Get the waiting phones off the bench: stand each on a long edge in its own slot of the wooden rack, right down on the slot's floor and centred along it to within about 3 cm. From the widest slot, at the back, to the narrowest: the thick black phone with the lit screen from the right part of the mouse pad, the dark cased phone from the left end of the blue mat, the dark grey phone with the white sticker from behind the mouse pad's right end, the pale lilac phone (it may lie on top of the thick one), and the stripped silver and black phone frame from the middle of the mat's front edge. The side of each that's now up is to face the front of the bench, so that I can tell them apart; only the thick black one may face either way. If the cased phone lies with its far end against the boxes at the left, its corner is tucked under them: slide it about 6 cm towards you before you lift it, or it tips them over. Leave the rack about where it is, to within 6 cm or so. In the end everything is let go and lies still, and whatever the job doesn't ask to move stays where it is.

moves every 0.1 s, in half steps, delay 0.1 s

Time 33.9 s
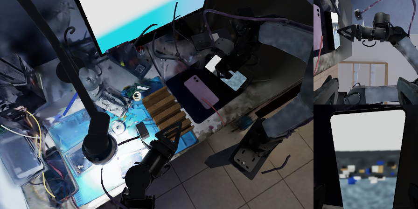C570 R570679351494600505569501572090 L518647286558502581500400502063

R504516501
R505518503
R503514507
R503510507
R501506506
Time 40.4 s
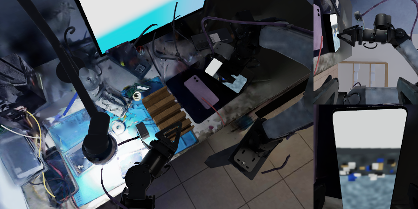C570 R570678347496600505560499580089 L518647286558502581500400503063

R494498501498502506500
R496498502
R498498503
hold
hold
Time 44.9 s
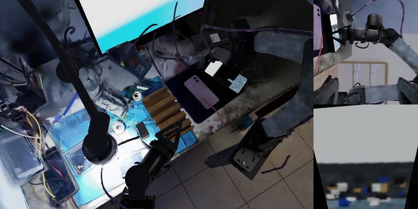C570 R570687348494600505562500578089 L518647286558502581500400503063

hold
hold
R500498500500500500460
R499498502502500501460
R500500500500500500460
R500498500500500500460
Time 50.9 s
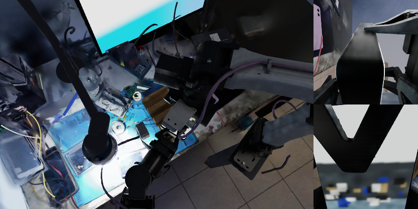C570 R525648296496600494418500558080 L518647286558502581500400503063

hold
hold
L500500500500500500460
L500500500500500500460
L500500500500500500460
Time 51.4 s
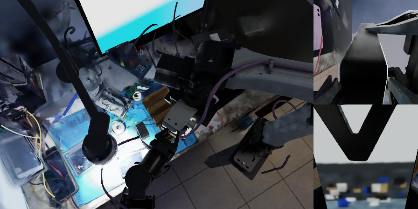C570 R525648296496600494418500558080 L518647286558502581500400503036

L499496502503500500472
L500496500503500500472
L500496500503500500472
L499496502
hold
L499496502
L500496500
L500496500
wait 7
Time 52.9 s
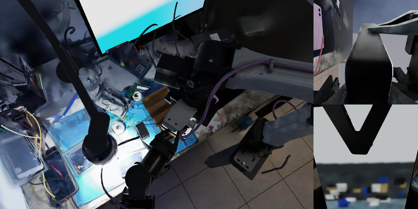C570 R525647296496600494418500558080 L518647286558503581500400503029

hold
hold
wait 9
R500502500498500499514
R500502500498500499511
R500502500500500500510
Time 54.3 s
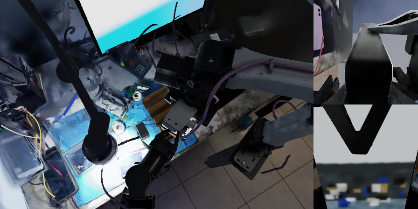C570 R525647296496600494418500558085 L518647286558502581500400502029

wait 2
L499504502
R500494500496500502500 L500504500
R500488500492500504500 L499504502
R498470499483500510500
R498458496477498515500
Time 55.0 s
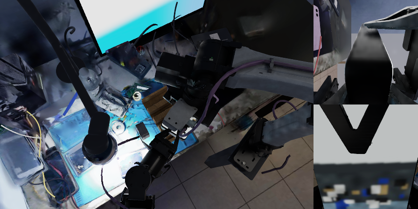C570 R525647297495600493419500558089 L518646286558501581500400501028

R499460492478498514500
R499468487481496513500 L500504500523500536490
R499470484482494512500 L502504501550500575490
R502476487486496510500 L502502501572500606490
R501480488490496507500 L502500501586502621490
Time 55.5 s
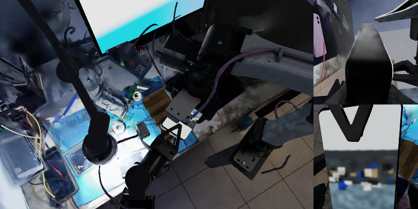C570 R524642298489598484419501559089 L518647286558502581517402490028

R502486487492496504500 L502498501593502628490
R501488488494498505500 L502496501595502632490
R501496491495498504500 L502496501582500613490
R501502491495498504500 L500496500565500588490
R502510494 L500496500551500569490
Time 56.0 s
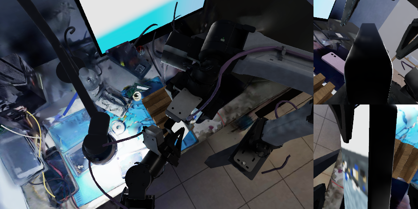C570 R524641297487597481419501558089 L518647286558503581572451450028

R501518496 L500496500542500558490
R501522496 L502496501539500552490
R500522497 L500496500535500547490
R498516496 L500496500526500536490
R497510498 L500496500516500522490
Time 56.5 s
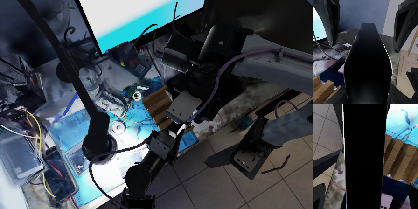C570 R525643296488597480418502558089 L518647286558503581581489442028

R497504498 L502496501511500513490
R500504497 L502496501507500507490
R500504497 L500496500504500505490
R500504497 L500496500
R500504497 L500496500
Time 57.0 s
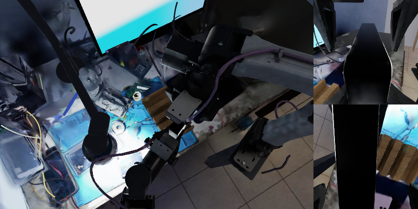C570 R524644296487597480418501558089 L518647286558503581581497442028

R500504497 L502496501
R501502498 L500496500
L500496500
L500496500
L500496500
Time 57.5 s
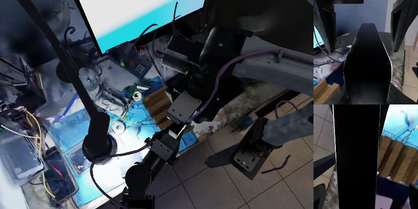C570 R524644296486597479418501558090 L518647286558503581581498442028

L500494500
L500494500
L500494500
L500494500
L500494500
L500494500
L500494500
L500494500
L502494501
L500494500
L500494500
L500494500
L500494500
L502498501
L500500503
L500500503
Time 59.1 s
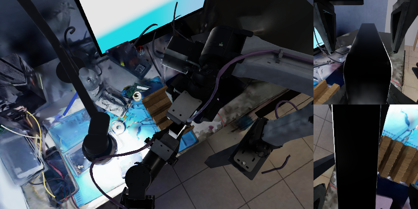C570 R524644296486597479418501558090 L518647286558503581581498442028

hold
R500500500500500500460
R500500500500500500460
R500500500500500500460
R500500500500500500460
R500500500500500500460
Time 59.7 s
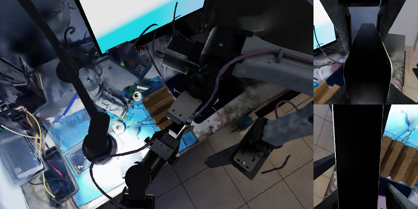C570 R525644296487597479418502558035 L517646286558503582582499442028

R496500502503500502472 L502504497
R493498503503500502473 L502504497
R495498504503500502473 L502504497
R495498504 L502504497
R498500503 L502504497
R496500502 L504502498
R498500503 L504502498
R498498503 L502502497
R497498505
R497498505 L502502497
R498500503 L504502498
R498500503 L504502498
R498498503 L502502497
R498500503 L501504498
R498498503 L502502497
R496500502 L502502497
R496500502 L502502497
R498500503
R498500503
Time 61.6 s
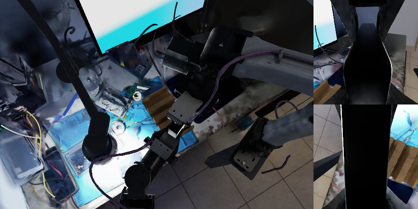C570 R525644295487597479419502558029 L517646286557503582582499443028

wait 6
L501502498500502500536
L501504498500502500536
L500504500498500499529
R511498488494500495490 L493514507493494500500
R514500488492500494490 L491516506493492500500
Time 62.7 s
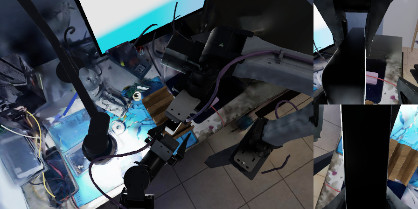C570 R523644298484597483418497558029 L518644286560500580580500440063

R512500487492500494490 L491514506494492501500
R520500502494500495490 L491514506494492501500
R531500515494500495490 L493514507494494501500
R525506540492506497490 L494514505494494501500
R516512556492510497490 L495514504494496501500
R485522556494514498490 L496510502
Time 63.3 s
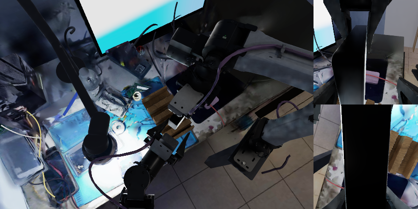C570 R526645303485597483421498561029 L517645286559501581581500441063

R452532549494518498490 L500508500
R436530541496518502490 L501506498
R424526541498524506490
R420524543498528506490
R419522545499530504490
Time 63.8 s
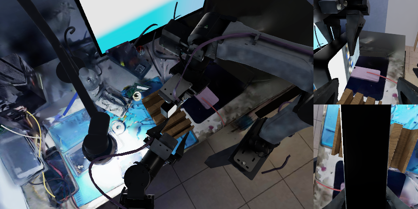C570 R520651312485597483428501570029 L517646286558503581581499442063

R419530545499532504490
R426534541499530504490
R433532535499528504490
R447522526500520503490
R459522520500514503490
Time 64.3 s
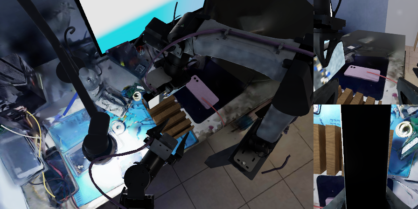C570 R508658320482597485441501581029 L517646286558503581581499442063

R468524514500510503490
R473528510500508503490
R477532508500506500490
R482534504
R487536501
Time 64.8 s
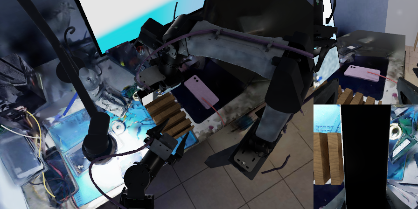C570 R504661323479597487445499584029 L517646286558503581581499442063

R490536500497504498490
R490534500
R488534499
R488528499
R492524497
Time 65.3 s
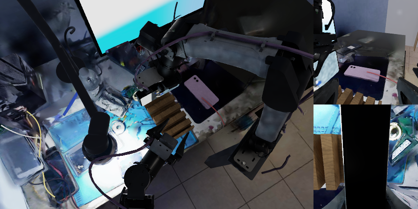C570 R503665323479597487446499584029 L517646286558503581581499442063

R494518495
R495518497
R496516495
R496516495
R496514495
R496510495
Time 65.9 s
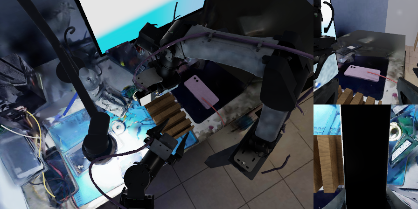C570 R503666323479597487447500585029 L517646286558503581581499442063

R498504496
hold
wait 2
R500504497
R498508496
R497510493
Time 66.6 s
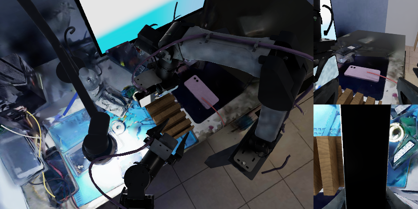C570 R502668323480597487447501585029 L517646286558502581581499442063

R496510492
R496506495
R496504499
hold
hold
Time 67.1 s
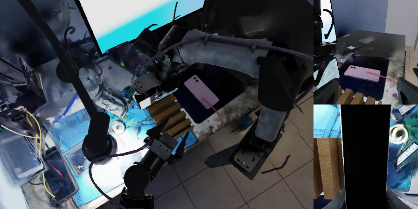C570 R502669322480597486447501585029 L517646286558502581581499442063

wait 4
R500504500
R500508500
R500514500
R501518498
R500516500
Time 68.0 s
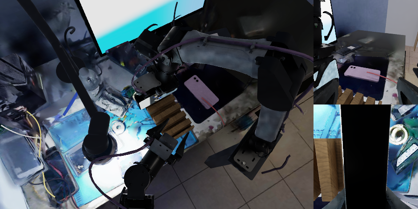C570 R502671322480597487447501585029 L517646286558502581581499442063

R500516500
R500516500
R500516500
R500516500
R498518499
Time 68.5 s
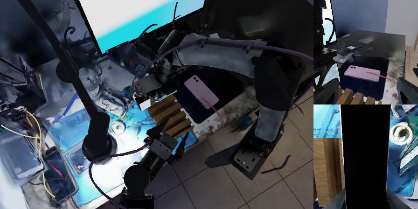C570 R502674322480597486447501585029 L517646286558502581581499442063

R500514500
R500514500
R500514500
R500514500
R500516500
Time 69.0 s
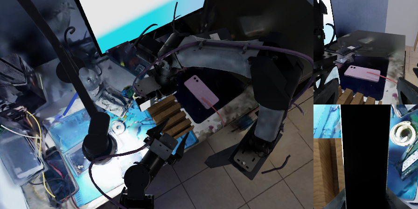C570 R502676322480597487447501585029 L517646286558502581581499442063

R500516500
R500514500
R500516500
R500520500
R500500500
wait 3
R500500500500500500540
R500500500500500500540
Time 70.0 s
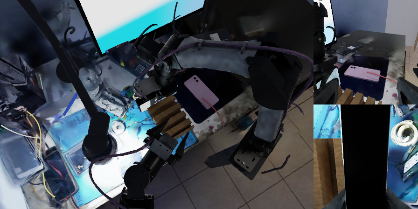C570 R502678322480597487447501585032 L517646286558502581581499442063

R500500500500500500540
R501500498500500500515
R503502500500500500509
hold
hold
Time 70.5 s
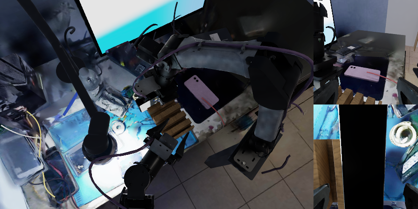C570 R502678322479597487447500585080 L517646286558502581581499442063

R504502498
hold
R504478498
R504454498500502500500
R515428493501510498500
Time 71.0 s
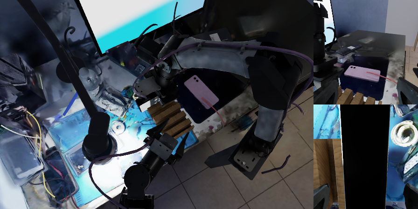C570 R502678322480597486447501585080 L517646286558502581581499442063

R526404491502518501500
R530400489502520501500
R547410487501530498500 L500500500476500465500
R562426485502540494500 L500500500451500431500
R557450489500536493500 L500500500451500431500
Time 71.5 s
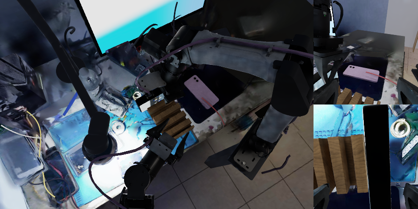C570 R506664319477597488456501590080 L517646286558502581581491442063

R566466493501542488500 L500500500439500414500
R569476500501548488500 L500500500427500399500
R577488509500554486500 L500502500415500382500
R579490517502558487500 L500500500409500373500
R571502529504560488500 L499500502405500368500
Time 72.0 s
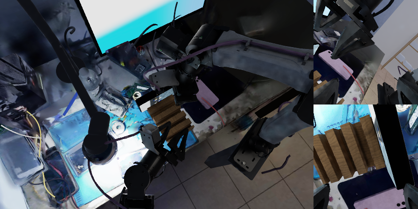C570 R518659317479597491480504598080 L517646286558502581559430460063

R567516533504560488500 L500500500404500367500
R561524539504560488500 L508500503430500403500
R557526544506560492500 L513500507455500439500
R552524547507558493500 L511500505476500468500
R549522548509558494500 L505500506487500483500
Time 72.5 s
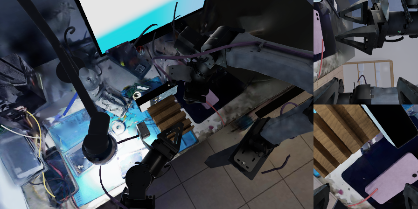C570 R531664320485599495516508598080 L519647285559502581506400498063

R545522550509558494500 L499498509493498490500
R545522547510558493500 L497498508496498492500
R543522546510558493500 L497498508496498495500
R540522544510558493500 L497496508
R536522543510558493500 L497492508
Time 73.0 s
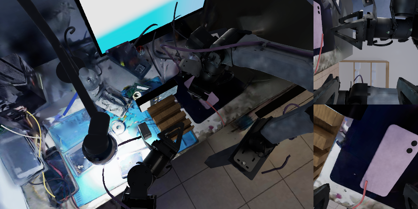C570 R540671326489599498549507587080 L520647285559503580501400503063

R536522543510558493500 L498492506
R529528538510552493500 L498496506
R524534535509544491500
R517530527509532491500
R513528524507520493500
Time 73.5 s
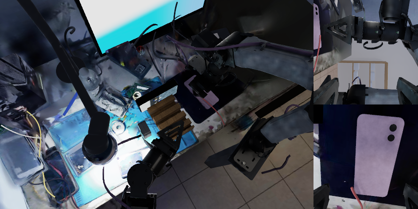C570 R545676330493600502573504569080 L520646286559502581500400502063

R509524521509514494500
R509522521508510496500
R510522520506508495500
R509520519506506495500
R509520519506504495500
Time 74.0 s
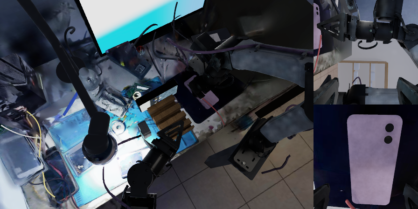C570 R545681331493600503577503564080 L520647286559502581500400503063

R508520516506504495500
R510514514506504495500
R511508515506504495500
R508504516506504495500
R510504514506504495500
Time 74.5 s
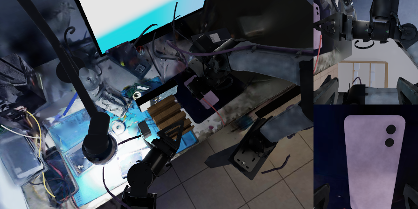C570 R545683331493600503577503564080 L520647286559502581500400503063

R510504514506504495500
R511504513506504495500
R511504513505504494500
R509502509503502495500
R504500505
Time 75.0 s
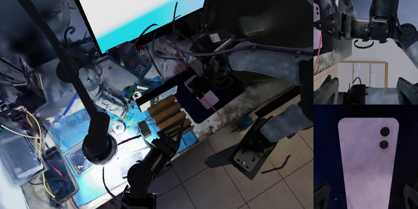C570 R546684332495600505578501563080 L520647286559502581500400503063

hold
hold
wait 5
R497504500
R497510500
R497516500
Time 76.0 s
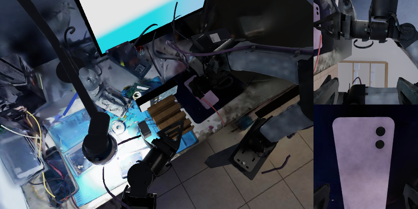C570 R546684333496600506578499563080 L520647286559502581500400503063

R498520499
R501522496
R502524494
R502526494
R503524492
